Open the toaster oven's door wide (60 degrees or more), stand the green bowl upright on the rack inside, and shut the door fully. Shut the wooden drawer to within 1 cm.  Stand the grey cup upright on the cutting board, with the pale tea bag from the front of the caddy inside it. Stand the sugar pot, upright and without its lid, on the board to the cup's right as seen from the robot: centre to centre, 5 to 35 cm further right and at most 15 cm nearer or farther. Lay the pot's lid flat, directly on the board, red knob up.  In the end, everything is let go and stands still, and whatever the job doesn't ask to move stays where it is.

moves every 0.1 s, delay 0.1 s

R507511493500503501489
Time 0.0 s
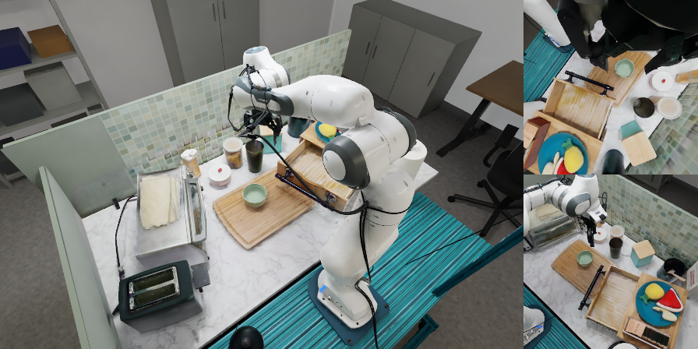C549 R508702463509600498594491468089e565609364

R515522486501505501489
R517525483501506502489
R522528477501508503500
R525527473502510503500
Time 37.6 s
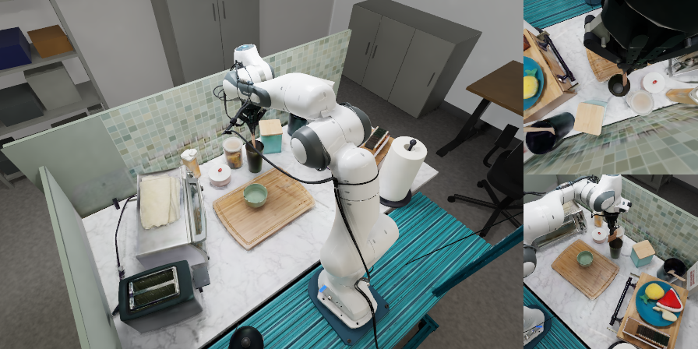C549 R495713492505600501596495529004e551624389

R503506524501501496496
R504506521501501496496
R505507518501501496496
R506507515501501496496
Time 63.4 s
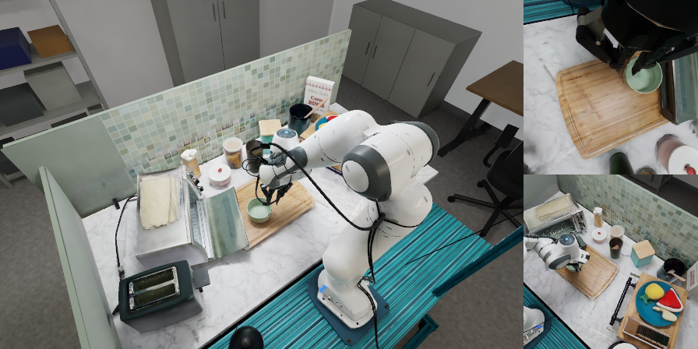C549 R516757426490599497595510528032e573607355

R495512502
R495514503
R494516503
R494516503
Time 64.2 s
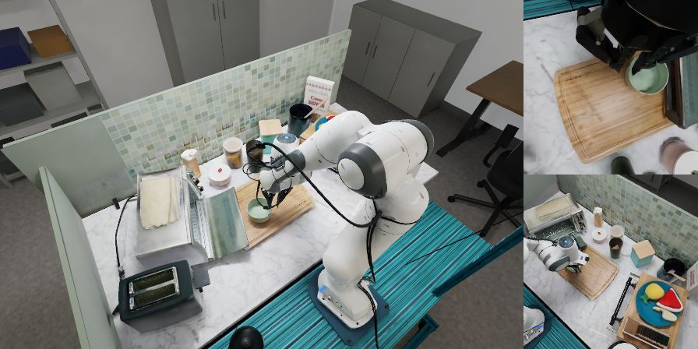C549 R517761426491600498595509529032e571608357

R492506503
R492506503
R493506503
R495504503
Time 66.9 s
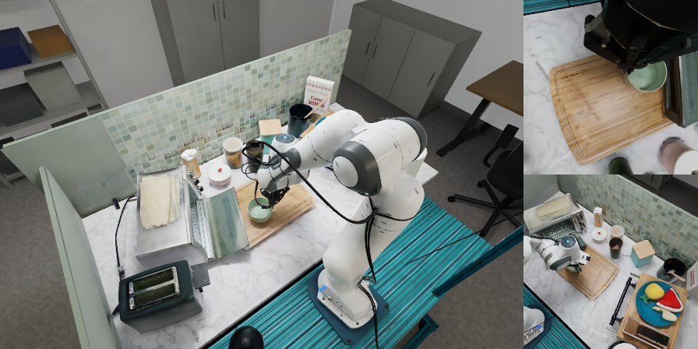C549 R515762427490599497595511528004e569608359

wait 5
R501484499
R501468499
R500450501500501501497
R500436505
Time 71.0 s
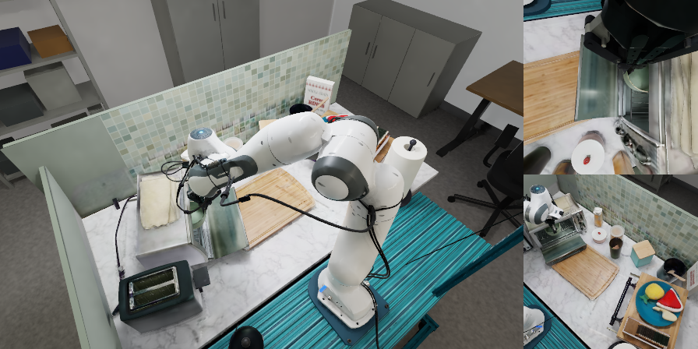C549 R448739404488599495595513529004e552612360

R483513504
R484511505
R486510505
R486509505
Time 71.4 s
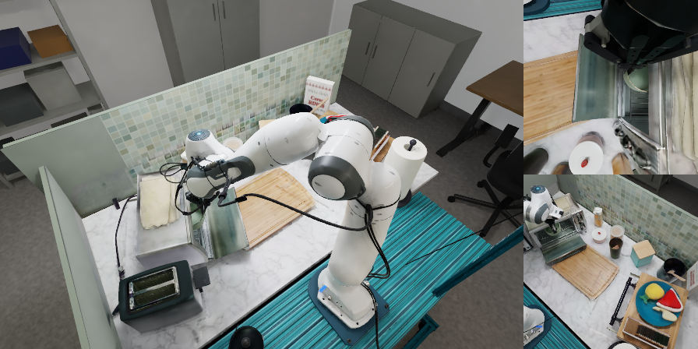C549 R447740404488599495595513529004e550612361

R486509505
R487509504
R491507503
R495505502
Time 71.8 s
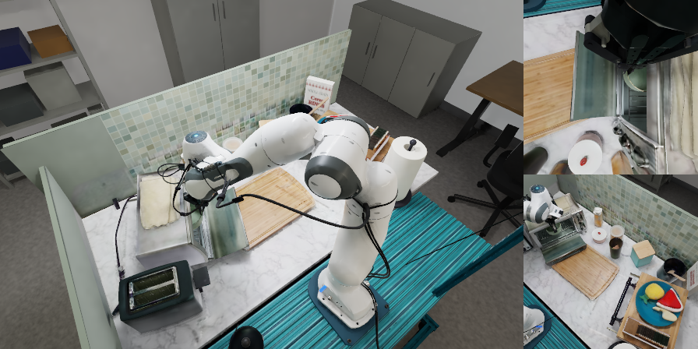C549 R444742405488599496595512528004e549613362

R499501501
R502501500
R503501500
R503501499
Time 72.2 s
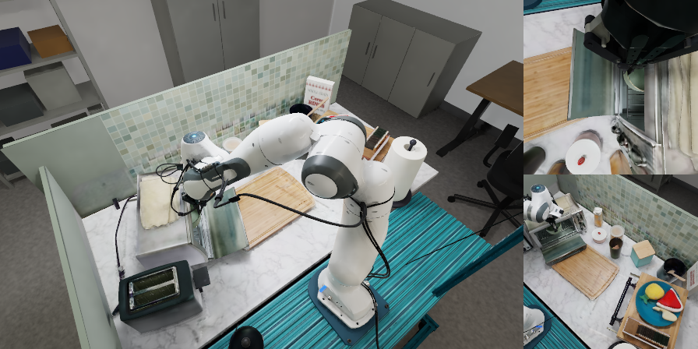C549 R442742405488599497595512528004e547614362

R503501499
R503501500
R503501500
R503501500
R503501499
R503501499
R503501499
R503501499500500500514
R503501499500500500513
R503501499500500500513
hold
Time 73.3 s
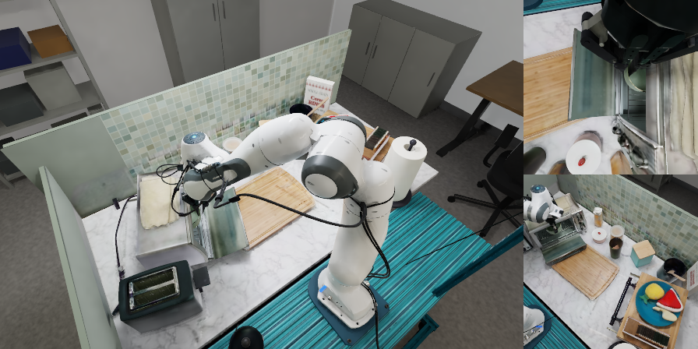C549 R444743405489599496595511528017e547614362

R498496502
R497495502
R497495502
R498495502
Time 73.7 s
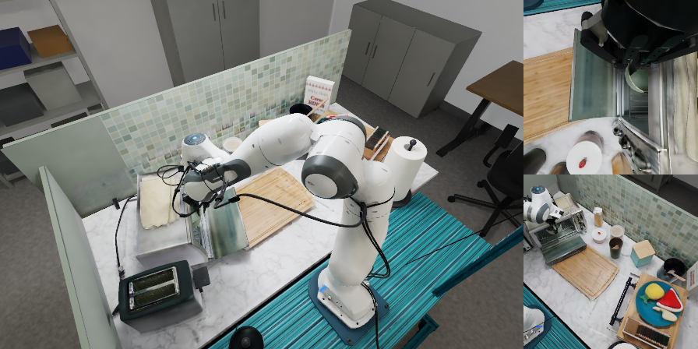C549 R444743405489599497595512528017e547614362

R499496501
R499496501
R500497500
R501486500
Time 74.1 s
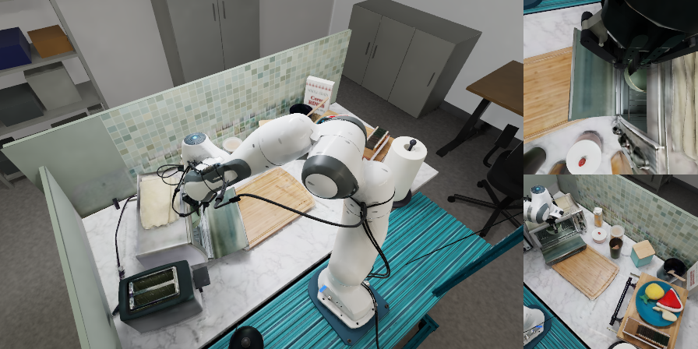C549 R443743405488599497595512528017e548614362

R502476500499500499500
R507474501498500503500
R511475501497500507500
R516486501495500511500
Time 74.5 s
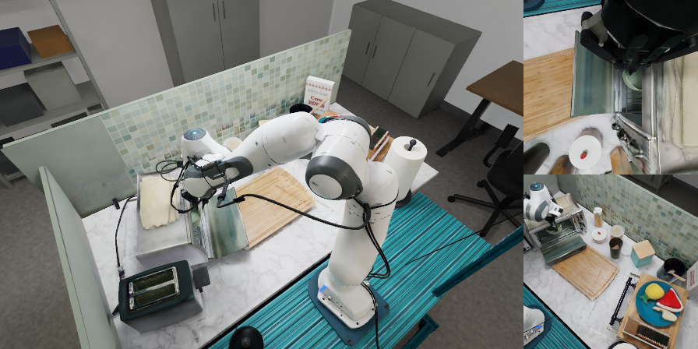C549 R443736407485599498595515527017e551612361

R520496499494498514500
R522504499494498516500
R522508499495498517500
R520509499496498518500
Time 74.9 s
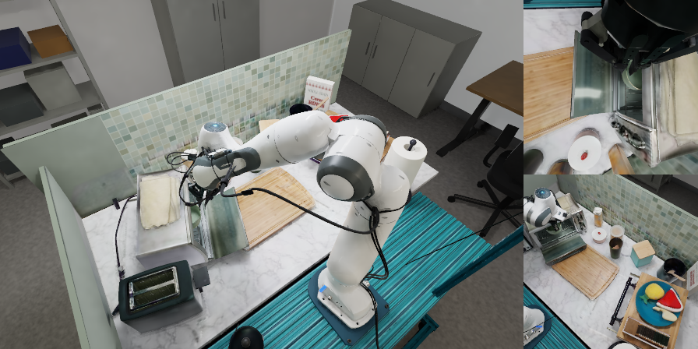C549 R447735408471595491592531525017e557610358

R517510499496499518500
R515512498496499518500
R513513498496499517500
R510516498497499517500
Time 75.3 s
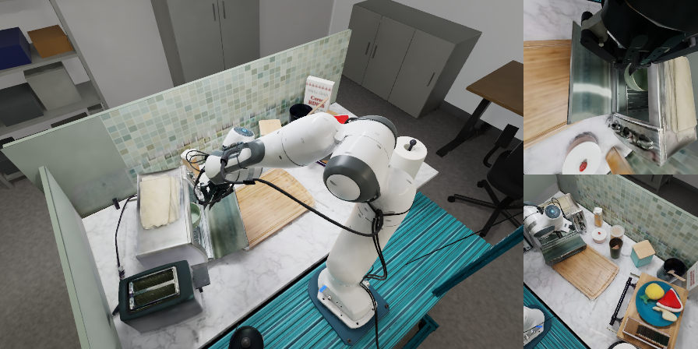C549 R450738408454587486584548523017e560609357

R507518499497499517500
R503521499497499517500
R500524500497499516500
R490522497497498512500
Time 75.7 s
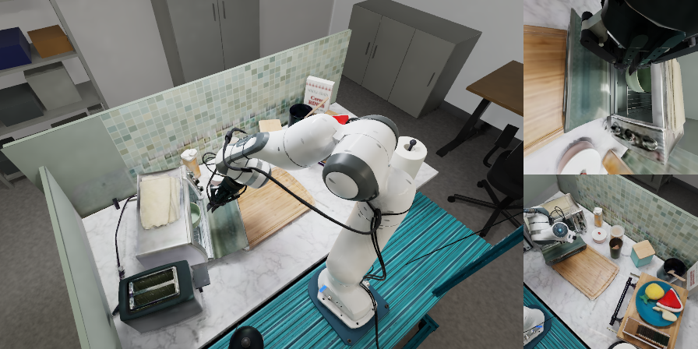C549 R452742407439577483575563521017e559610359

R480519495497498509500
R470513493498498506500
R462507493499499504500
R459505492500499503500
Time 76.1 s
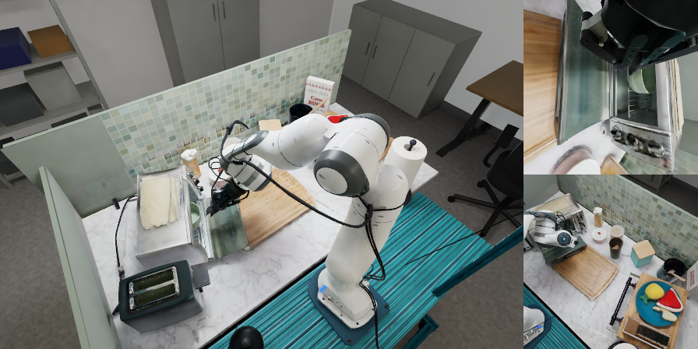C549 R448745406435573481570568520017e555611362

R458505492
R459507492
R460508493
R469509496
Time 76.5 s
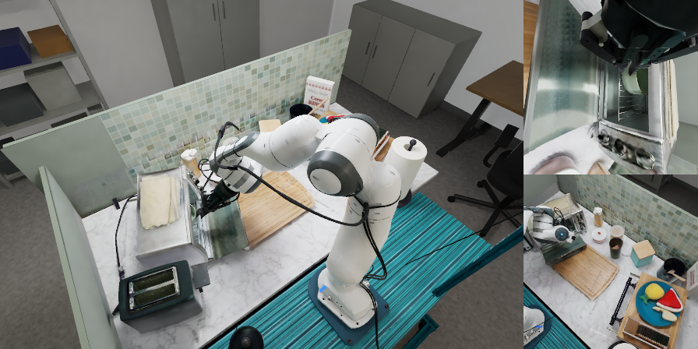C549 R438744403434572480569569522017e551613363

R478509499
R486509501
R491508502
R506505505
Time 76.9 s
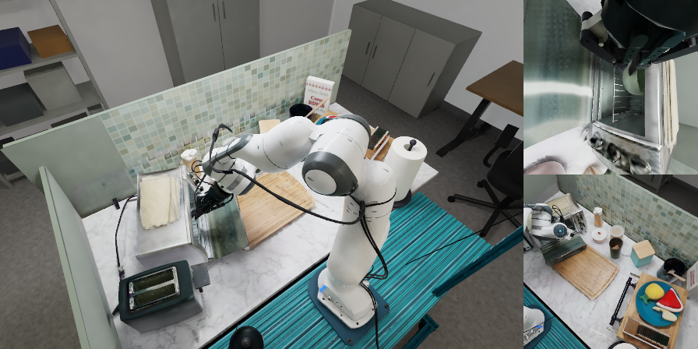C549 R435745402434572480569569522017e549614364

R521502509499501501500
R526500509
R538497510499500502500
R546493508499498503500
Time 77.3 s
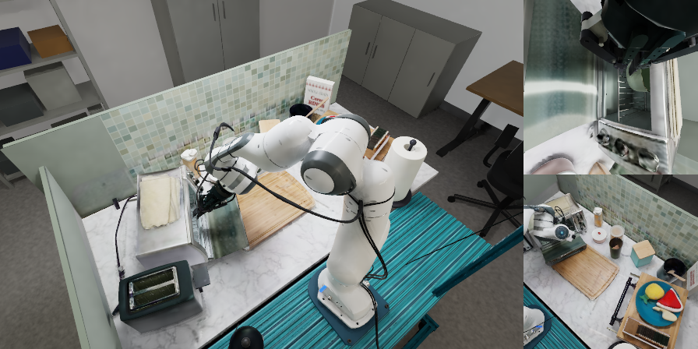C549 R438747406434572481570569518017e550614365

R548489505500498504500
R553486504500497505500
R555486503500497505500
R554487501500497505500
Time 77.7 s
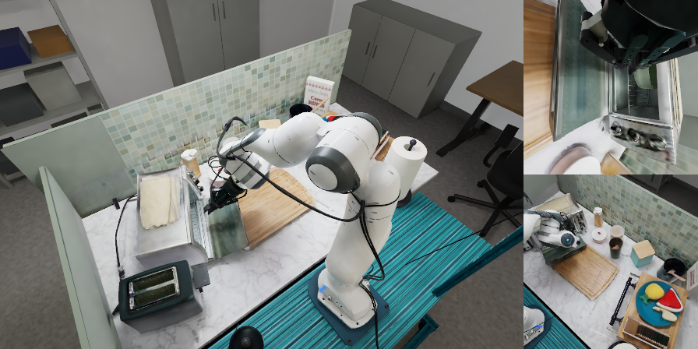C549 R450746411432570481568571517017e554612365

R555491501500497506500
R556495501499496507500
R557498501499496508500
R546498499499496507500
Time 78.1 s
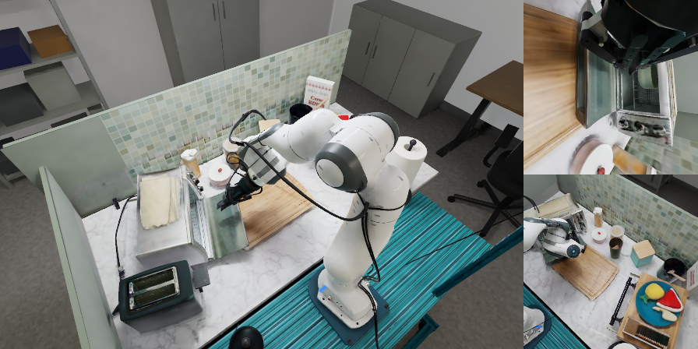C549 R464746415428566481564575516017e560611364

R545499499499496507500
R545500498499496508500
R549501499499496509500
R542502498499496507500
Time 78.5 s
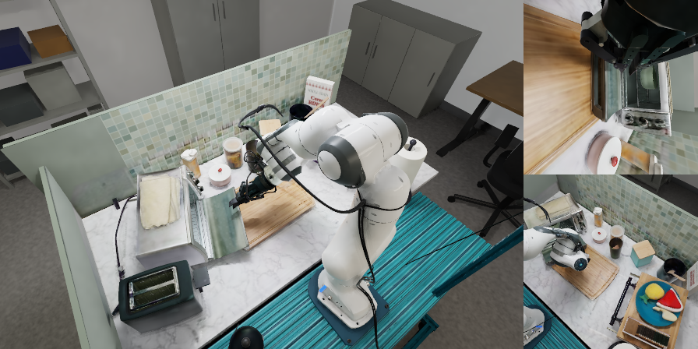C549 R474747418424561480560579514017e563611366

R539513499499496508500
R534522498499496509500
R531529497498495509500
R524527496498496507500
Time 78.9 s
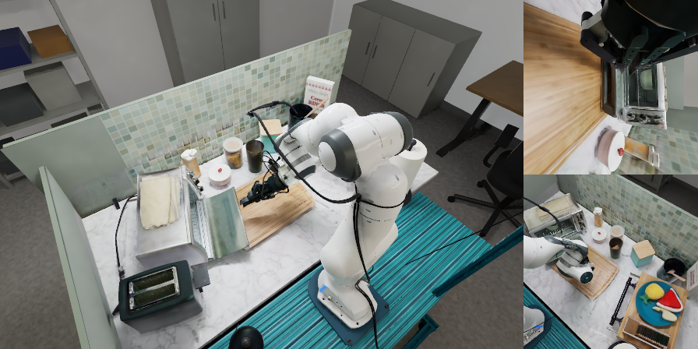C549 R486750420419554479553584514017e564612372

R513526497498497506500
R502522498499497505500
R496518498500497505500
R494515499500498505500
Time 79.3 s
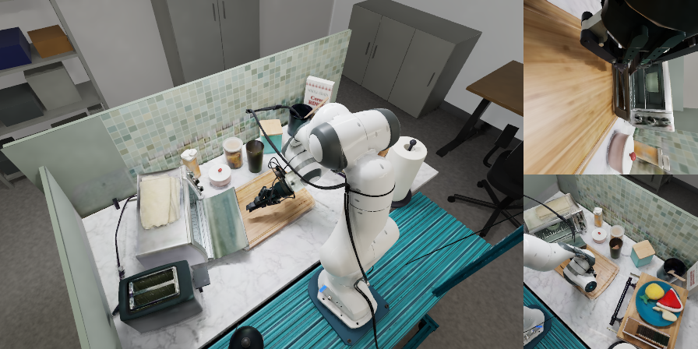C549 R489758420418552476550586513017e561616380

R494512499500498505500
R495510498500499505500
R495509498501499505500
R496508498501499505500
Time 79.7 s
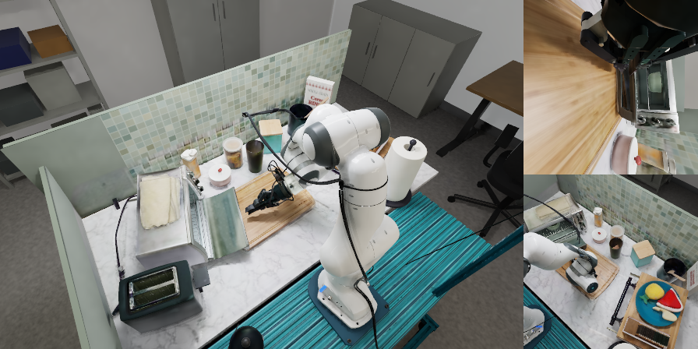C549 R488762420417550475548587512017e558619385

R496508498501499504500
R497506499501499504500
R497503499501500504500
R498500499501500504500
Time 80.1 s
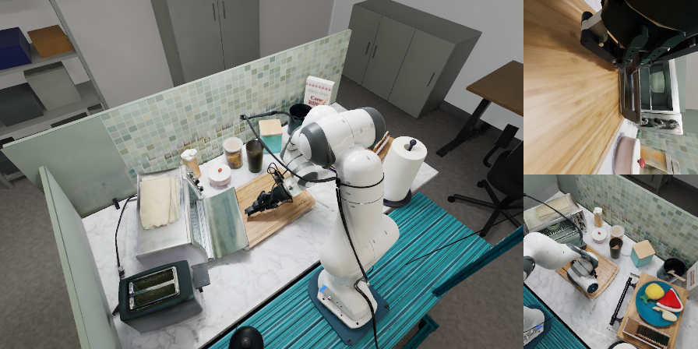C549 R487765420417549475548587512017e556621387

R499498498501500504500
R499497498501499504500
R499497498501499504500
R500498499
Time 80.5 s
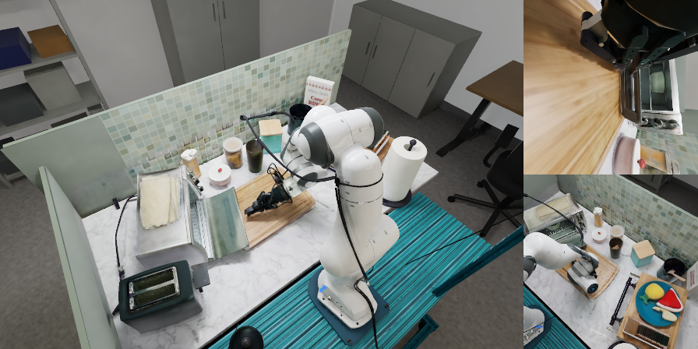C549 R487764420416548475546588513017e556621388

hold
hold
hold
hold
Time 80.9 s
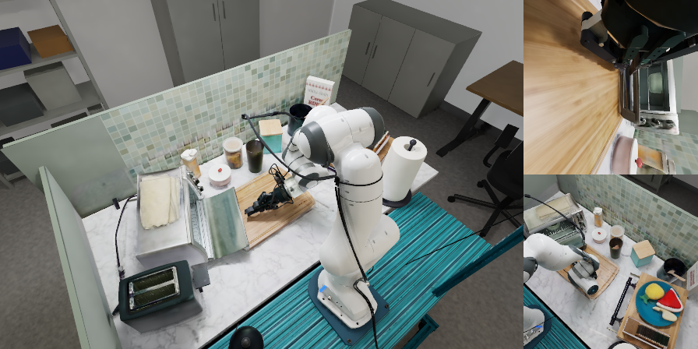C549 R487764419415546475544589513017e557622389

hold
hold
hold
hold
R491502497500500499484
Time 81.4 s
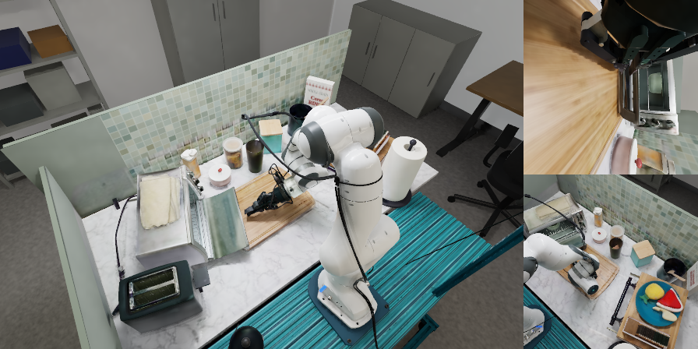C549 R487764419415546475544589514017e556622389

R481503494500500499484
R473504491500500499484
R469507489
R477508491
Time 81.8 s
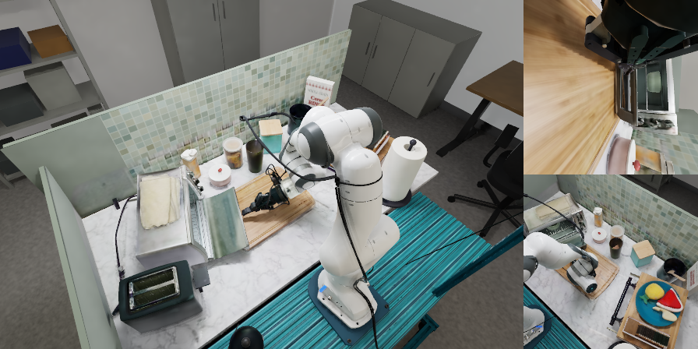C549 R481763418414545475543589513001e555622389

R487508495
R491496497501499495500
R492485498502500492500
R492477498503500488500
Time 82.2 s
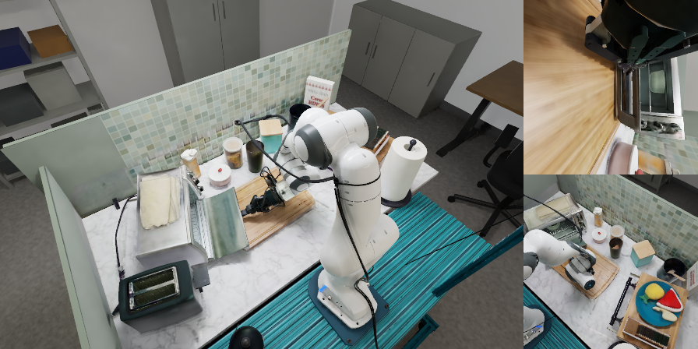C549 R478766417416548475546588514000e554622387

R492468496503500485500
R490459493504500483500
R487454492505500482500
R484453491506500482500
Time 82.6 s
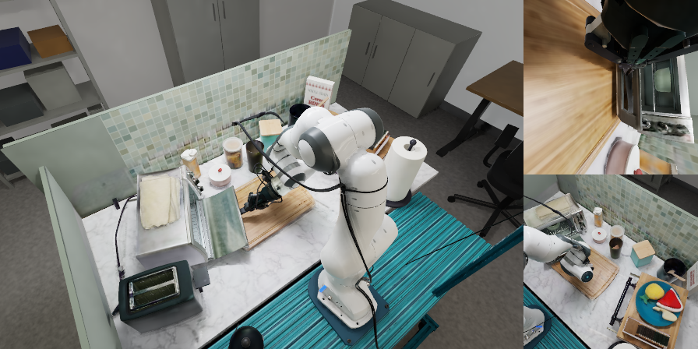C549 R478762418425562477559579517000e556616378

R481453491506500483500
R479454490506500483500
R478457489505500483500
R478461488505500483500
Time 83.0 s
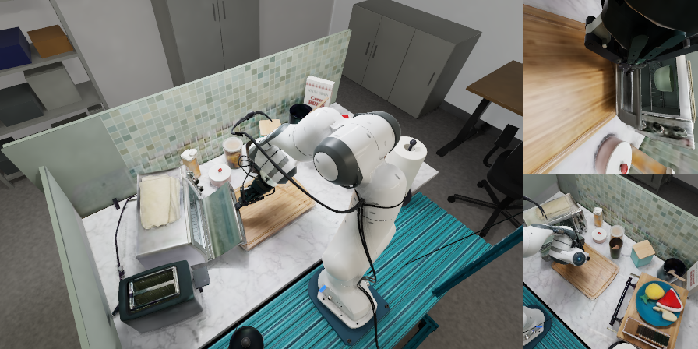C549 R473752417438576481573565521000e561611365

R478464488506500483500
R477467489506500483500
R477469490506501483500
R475470492506501484500
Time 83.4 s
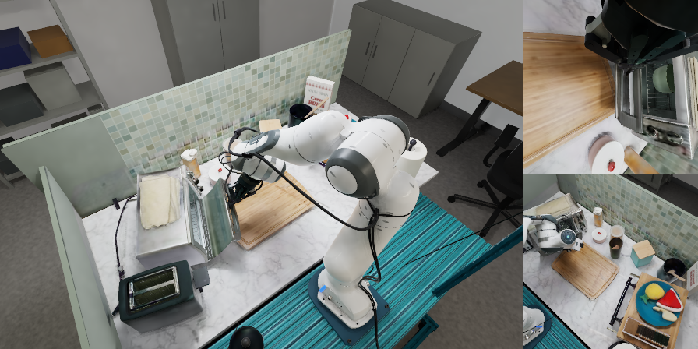C549 R468745414453587484583549525000e563609358

R474471493507501484500
R473472493507501484500
R472473492506501484500
R471476492506501483500
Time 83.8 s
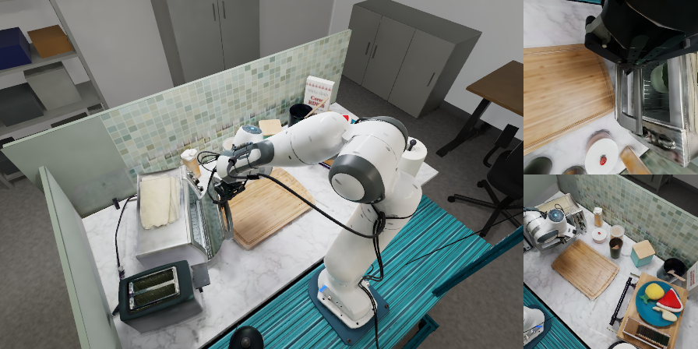C549 R462739411469594489590533527000e562609356

R470479494506501483500
R467484496506501483500
R465488498506501483500
R464491499506502483500
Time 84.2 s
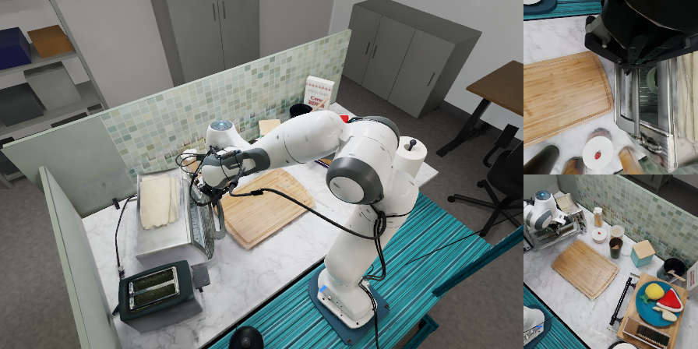C549 R455734408486599494594515529000e558610357

R462493499507502483500
R463496499507502484500
R465498500506501485500
R469499502506501488500
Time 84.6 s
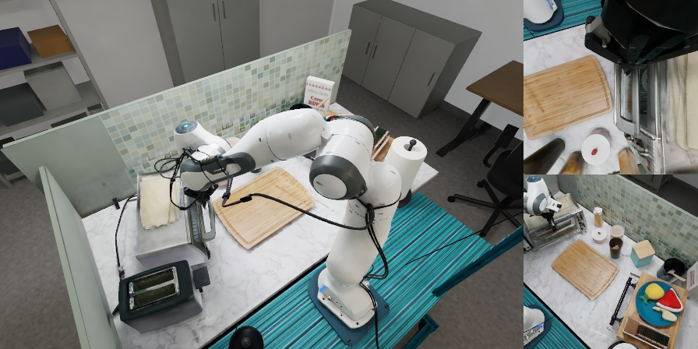C549 R447732405502600498596498529000e549613362

R474499505505501491500
R478499507505502494500
R482498507505502496500
R484497507506502497500
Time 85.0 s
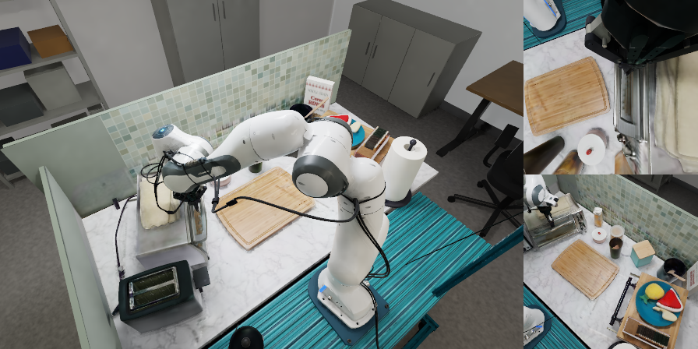C549 R442734404509600499595491530000e542617365

R484497505506502497500
R481497504506501498500
R479498503505501499500
R479498503505501500500
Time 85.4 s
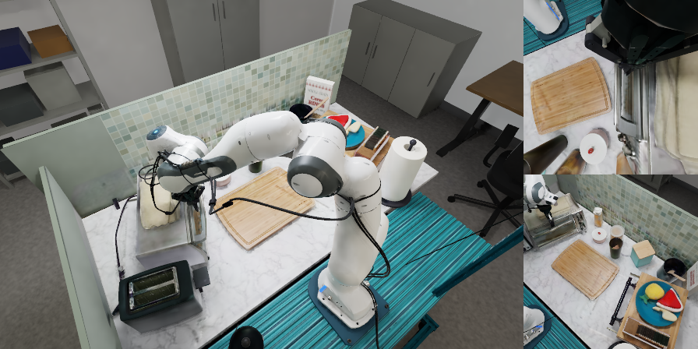C549 R442734404514599500595486530000e539619366

R478498503505501501500
R478498503505501502500
R478498503505501503500
R478498503505501503500
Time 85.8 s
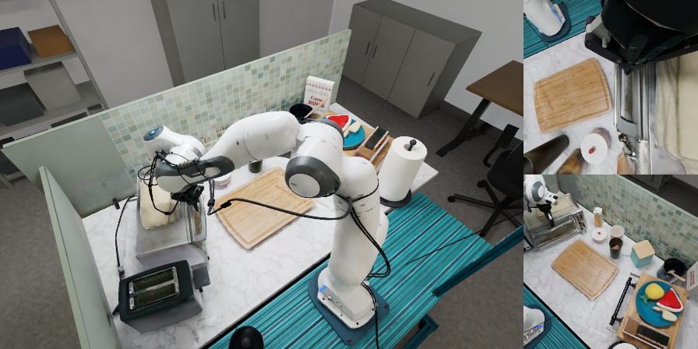C549 R442734404516599500594485530000e538619367

R478498503505501503500
R478498503505501503500
R478498503505501503500
R486492506505501503500
R495485508505501503500
R495469508505501503500
R495452508505501503500
R497442517504501504500
R501439525503501504500
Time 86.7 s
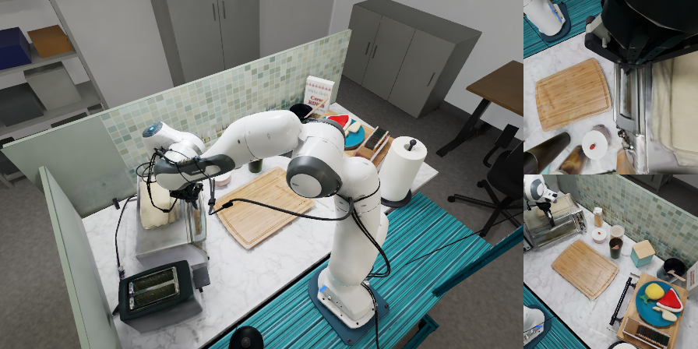C549 R441727405514599501595486529000e540619366

R506458536502501505500
R509477545500501505500
R510493549499501505500
R506499537499500504500
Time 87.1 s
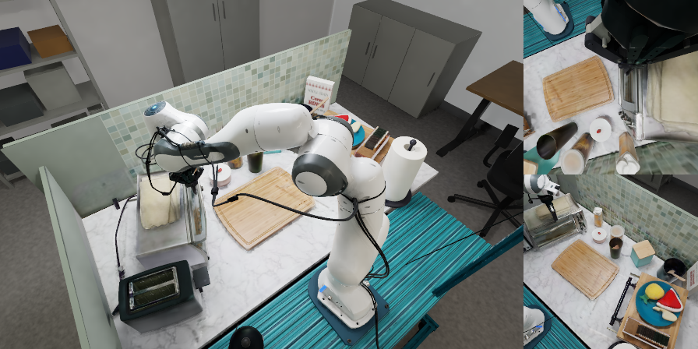C549 R443717417510599502595490528000e543617367

R501502536500500505500
R498504537500500506500
R498505543500500506500
R498503535500500505500
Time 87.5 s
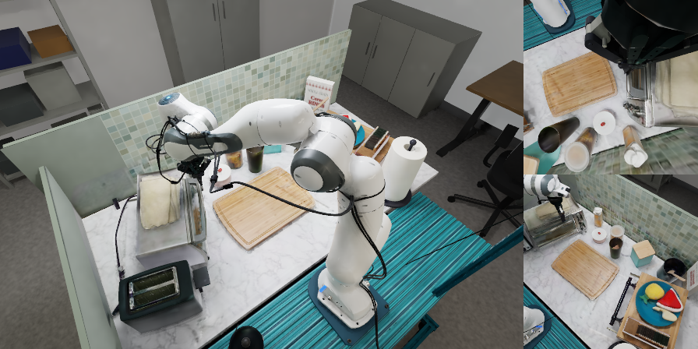C549 R446720427506600500596494528000e543618370

R498506538500500505500
R496509539500500505500
R496512544500499505500
R496508535501499504500
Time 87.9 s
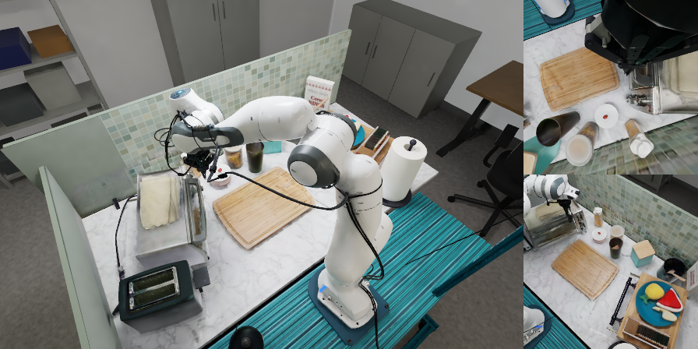C549 R447722436504600499596497528000e543619373

R496512536501500503500
R495515536501500503500
R496518540501500503500
R495514533
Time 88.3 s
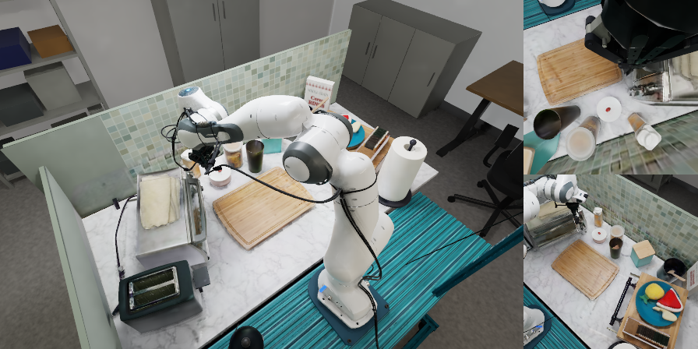C549 R449728446502600499596498528000e541622378

R496517535
R495519535
R495523539
R495517532
